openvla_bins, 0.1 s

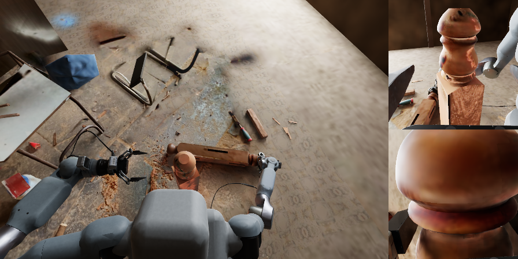R 486 240 1500, 5 7 100, -13 99 -6, 87. L -195 146 804, 100 -5 5, 6 89 -46, 101. Camera 1462, 1 -47 -88

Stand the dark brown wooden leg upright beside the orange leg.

128 126 125 128 129 127 115 128 128 128 128 128 128 255
